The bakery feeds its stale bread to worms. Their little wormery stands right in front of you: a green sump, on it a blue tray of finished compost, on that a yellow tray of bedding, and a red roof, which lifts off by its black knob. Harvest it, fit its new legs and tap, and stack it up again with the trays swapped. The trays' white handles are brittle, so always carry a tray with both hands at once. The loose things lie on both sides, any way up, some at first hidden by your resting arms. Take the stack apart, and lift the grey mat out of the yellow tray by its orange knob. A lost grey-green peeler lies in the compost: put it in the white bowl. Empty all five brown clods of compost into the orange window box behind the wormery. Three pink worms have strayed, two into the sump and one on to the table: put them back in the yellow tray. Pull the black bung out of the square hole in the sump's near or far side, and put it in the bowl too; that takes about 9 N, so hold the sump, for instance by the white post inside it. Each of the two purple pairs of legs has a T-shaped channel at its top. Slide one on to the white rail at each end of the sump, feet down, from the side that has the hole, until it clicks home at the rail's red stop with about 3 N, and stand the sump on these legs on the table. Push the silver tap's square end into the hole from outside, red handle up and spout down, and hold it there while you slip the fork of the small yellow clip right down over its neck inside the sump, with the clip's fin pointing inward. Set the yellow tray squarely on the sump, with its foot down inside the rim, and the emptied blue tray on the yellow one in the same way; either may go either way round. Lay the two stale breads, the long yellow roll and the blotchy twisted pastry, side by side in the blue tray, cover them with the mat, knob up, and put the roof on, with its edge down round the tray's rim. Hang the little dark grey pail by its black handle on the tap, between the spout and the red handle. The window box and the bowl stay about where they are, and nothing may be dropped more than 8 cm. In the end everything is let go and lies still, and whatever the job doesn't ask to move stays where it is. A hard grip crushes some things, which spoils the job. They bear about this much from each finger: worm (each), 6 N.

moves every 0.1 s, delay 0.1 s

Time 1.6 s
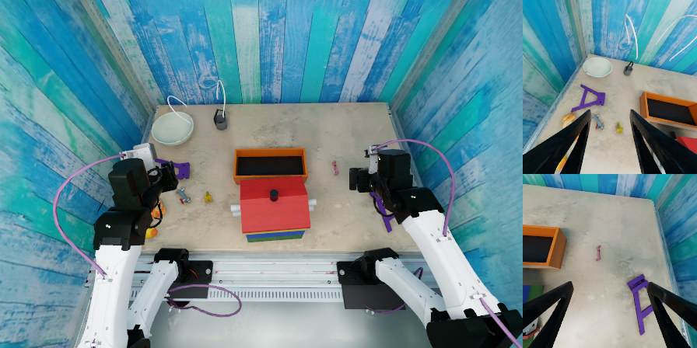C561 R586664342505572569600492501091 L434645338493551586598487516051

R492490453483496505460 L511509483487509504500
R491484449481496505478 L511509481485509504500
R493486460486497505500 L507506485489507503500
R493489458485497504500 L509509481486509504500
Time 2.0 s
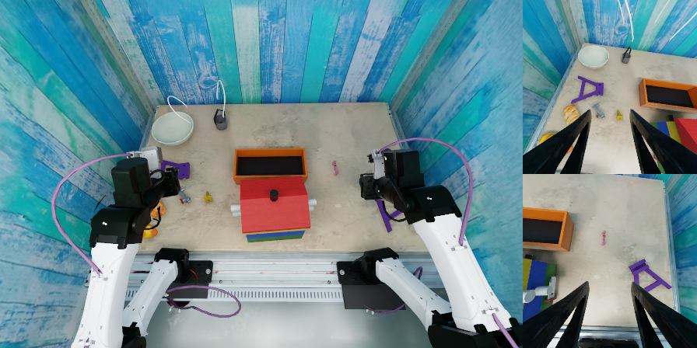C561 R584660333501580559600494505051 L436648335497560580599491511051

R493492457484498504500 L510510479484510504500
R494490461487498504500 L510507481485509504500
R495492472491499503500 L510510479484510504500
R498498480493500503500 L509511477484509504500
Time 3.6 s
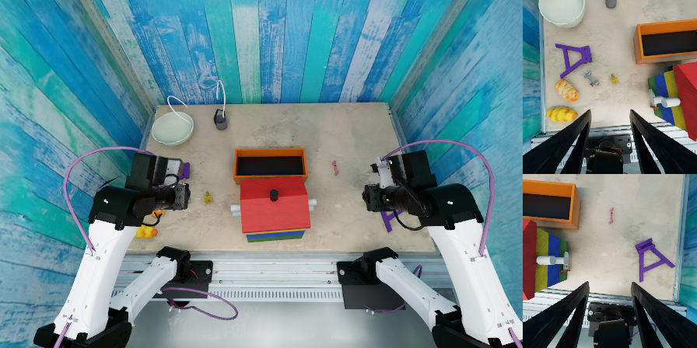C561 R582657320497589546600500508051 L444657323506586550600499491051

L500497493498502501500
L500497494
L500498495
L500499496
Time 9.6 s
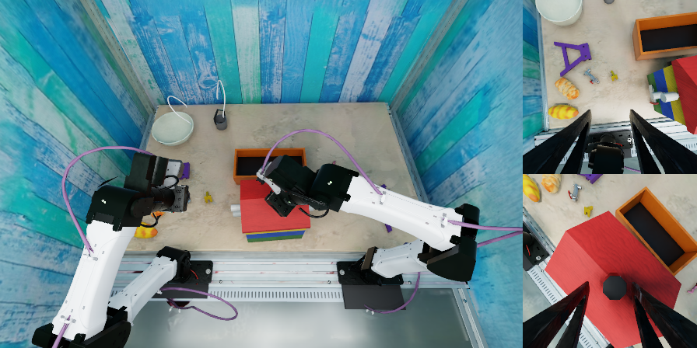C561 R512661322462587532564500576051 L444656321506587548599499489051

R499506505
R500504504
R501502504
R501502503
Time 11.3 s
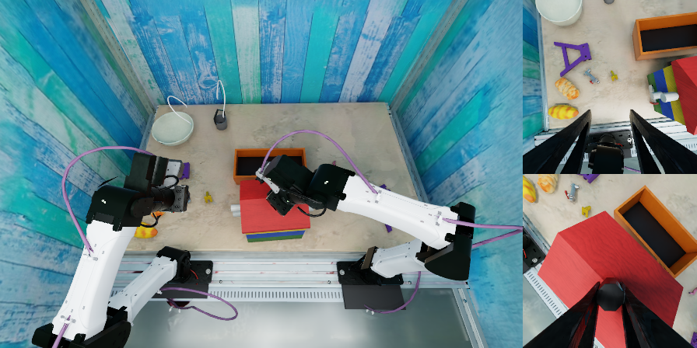C561 R512663323463587532565500576024 L444656321506587548599499489051

R500500499500500500477
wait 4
R500497500
R500494500
R500481500
R501470500
R501458500
R502451499
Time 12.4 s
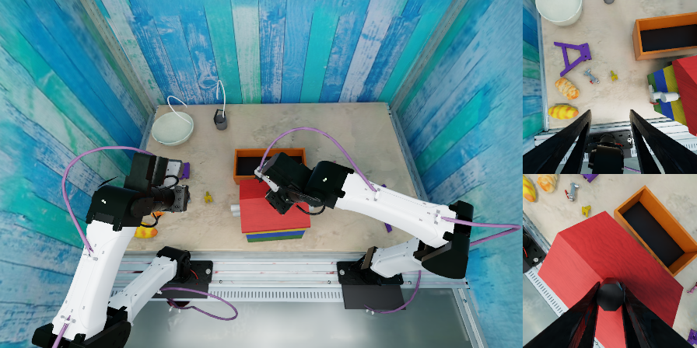C561 R511658324463587532565500576024 L444656321506587548599499489051

R516463506
R531479513
R531491511
R536490512501500499490
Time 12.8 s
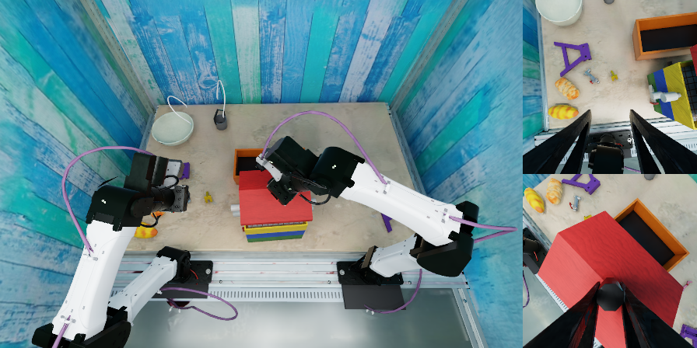C561 R514652327463587532567501574024 L444656321506587548599499489051

R537486511502498501490
R542485513502497502490
R533484510503497502490
R532486509503495501490
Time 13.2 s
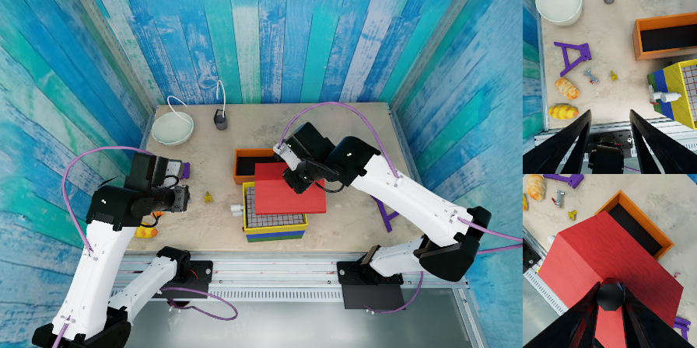C561 R527652336467588533571501570024 L444656321506587548599499489051

R531488509503494501490
R538488512502495502490
R533487509503496501490
R530486507503494502490
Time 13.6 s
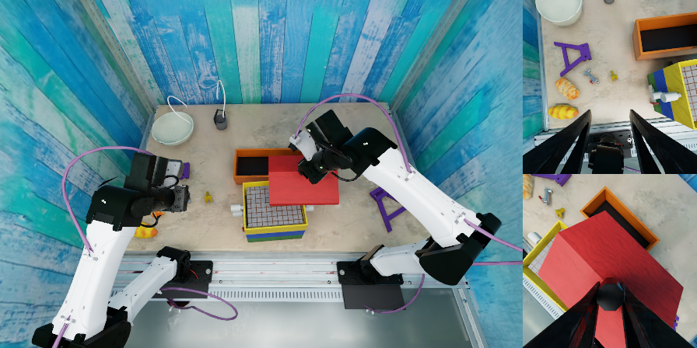C561 R537653342468589533572500569024 L444656321506587548599499489051

R530486507503493502490
R535486510503494502490
R529486507503495502490
R526486507503494502490
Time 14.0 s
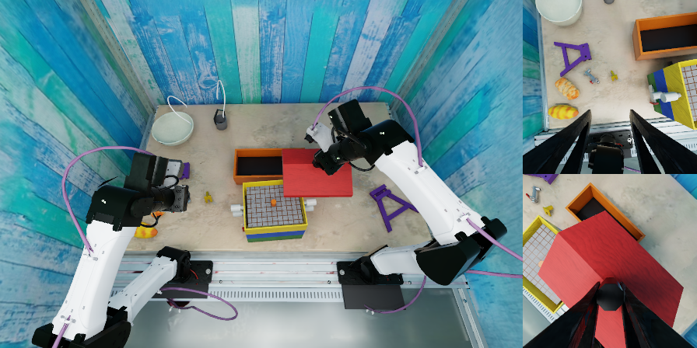C561 R548653348468589533573500569024 L444656321506587548599499489051

R526486508503493502490
R532485514503494502490
R525485512503494502490
R522486513503493502490
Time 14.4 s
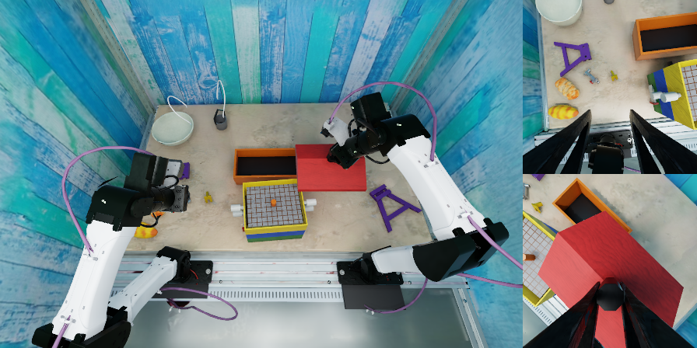C561 R559652353469589534573500568024 L444656321506587548599499489051

R523487513503493502490
R529486516503494503490
R523486512503495502490
R521487511503494502490
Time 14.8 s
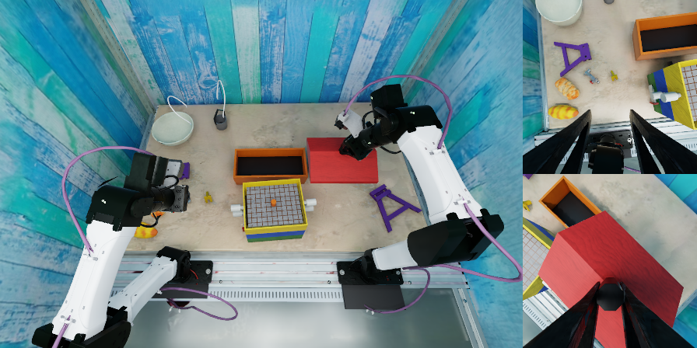C561 R570653360469589534574500568024 L444656321506587548599499489051

R522487512502493502490
R527488516502494503490
R523489512502495502490
R521493510502494502490
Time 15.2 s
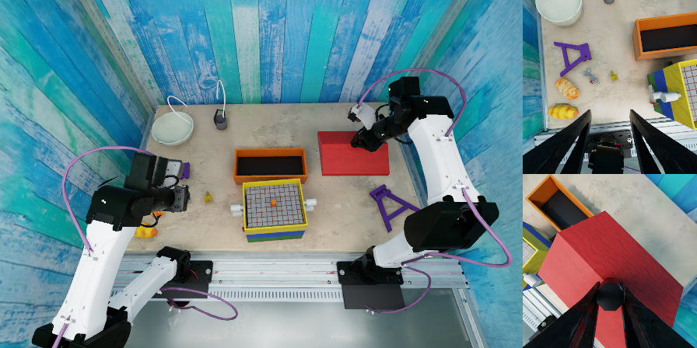C561 R580653366469589534574499568024 L444656321506587548599499489051

R521494510502494503490
R526495515502494504490
R521495512502496503490
R518500511502495503490
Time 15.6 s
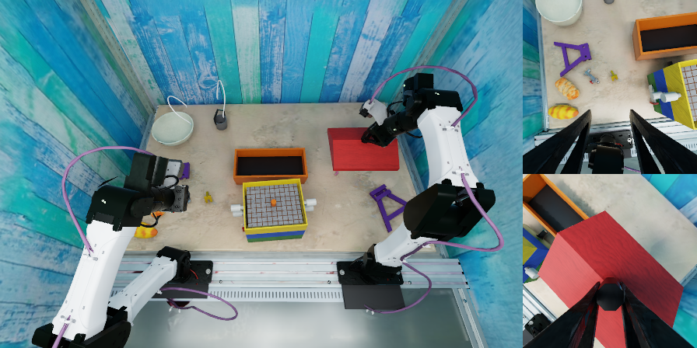C561 R590656372469589534573500568024 L445656321506587548599499489051

R516505510502495503490
R520508514503495503490
R518505513504496503490
R518506516505496502490
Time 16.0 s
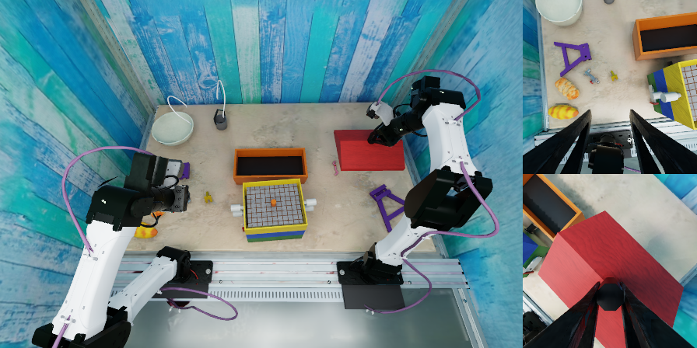C561 R597663374468590530573503568024 L445656321506587548599499489051

R517507519507496502490
R520512522507497502490
R516509519507497502490
R517512519506497502490
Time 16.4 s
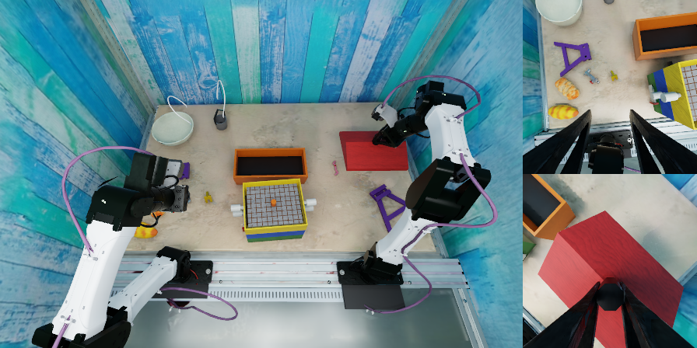C561 R604669379469590531573502568024 L445656321506587548599499489051

R517515519505497503490
R521521520505497503490
R517515517504497503490
R517513518506497502490
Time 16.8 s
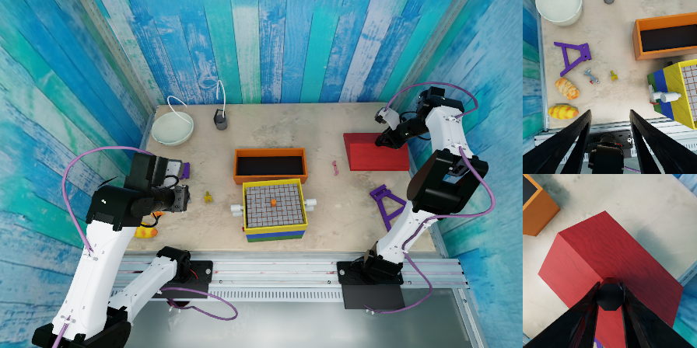C561 R611679383468590530573503568024 L445656321506587548599499489051

R517511520506497502490
R521514523507497502490
R517508519506497502490
R516507518506498502490
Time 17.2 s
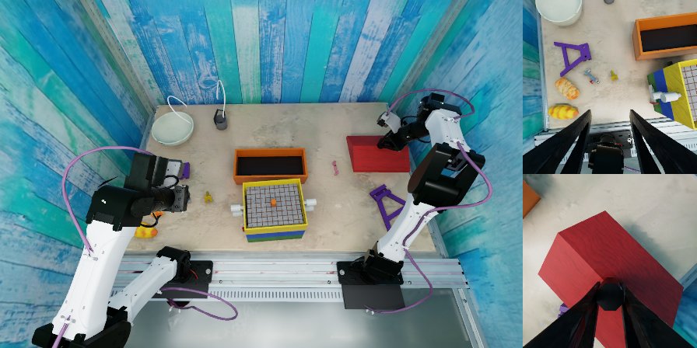C561 R617688387468590530573503568024 L445656321506587548599499489051

R514503517507497502490
R514502519507497502490
R510499515506497502490
R505499511505498502490
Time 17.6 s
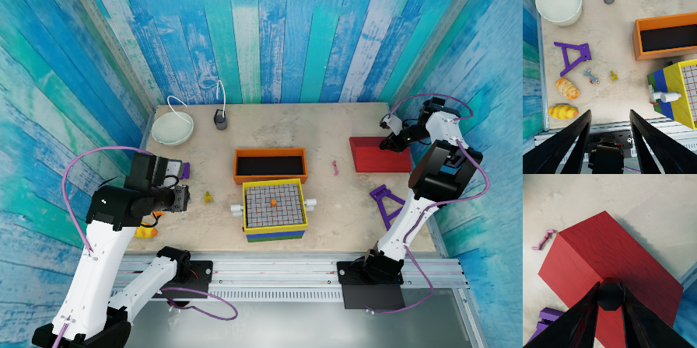C561 R622693390469590531574502568024 L445656321506587548599499489051

R500498508505497503490
R498496507505497503490
R498500505504497503490
R497503503504498503490
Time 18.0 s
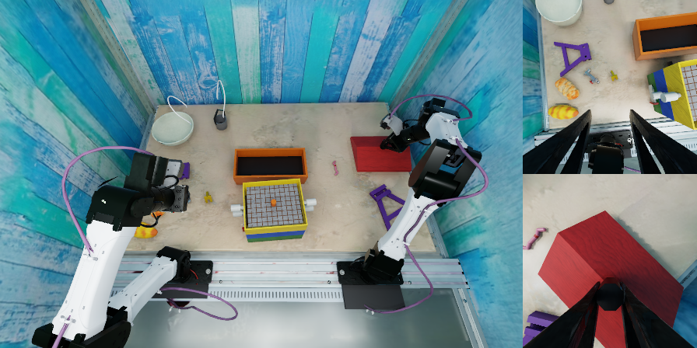C561 R623694392469589533573500568024 L445656321506587548599499489051

R496504502503498504490
R496504501502498504490
R497501503503498504490
R497501502503498504490
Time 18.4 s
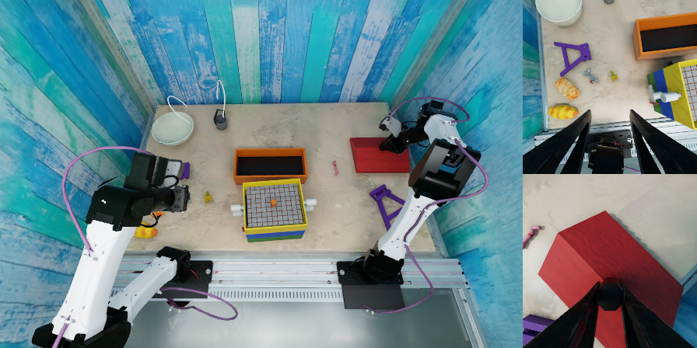C561 R623696392470589534573499568024 L445656321506587548599499489051

R496503501502498504490
R496504501502498504490
R496503500501498504490
R496502500501498504490
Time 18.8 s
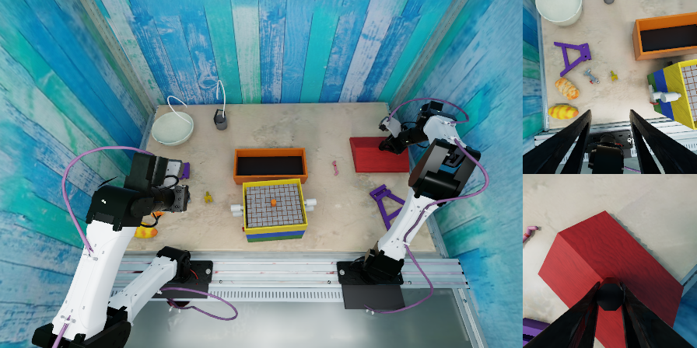C561 R623697392469588535573499568024 L445656321506587548599499489051

R496502499500498503490
R496502499500498503490
R497502499500498503490
R496502499500498503490
R497502498500498503490
R497501498
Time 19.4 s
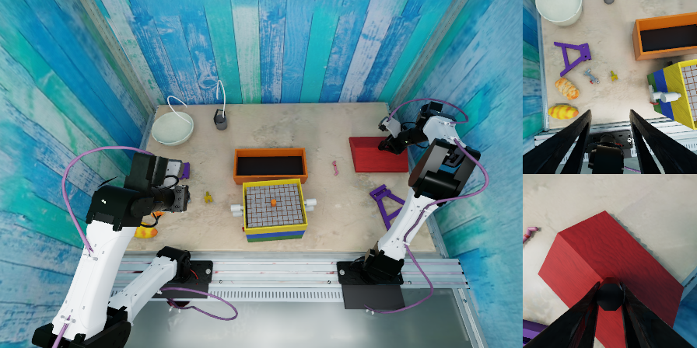C561 R622698393468588535573499569024 L445656321506587548599499489051

R498500498
R498499498
R499499498
R499499498
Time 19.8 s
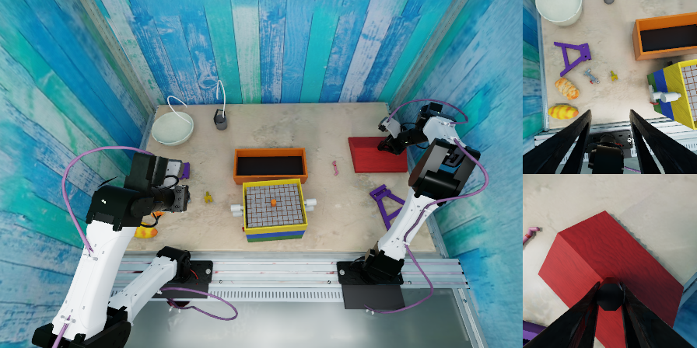C561 R622698393466587535572500570024 L445656321506587548599499489051

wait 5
R500499499500500501529
R500499499500500501529
R500499500500500500524
hold
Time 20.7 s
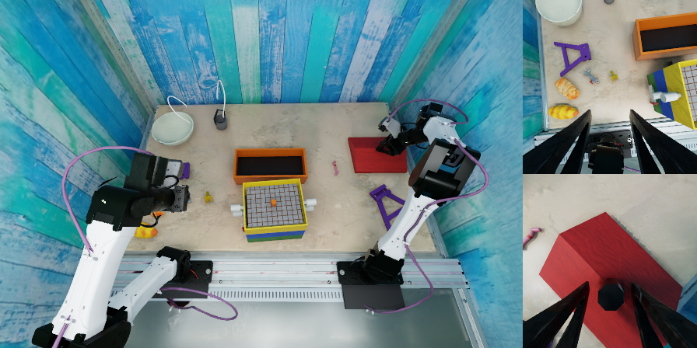C561 R622698393465587535572500570051 L445656321506587548599499489051

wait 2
R502495499
R504491499
R506477496
R509463495
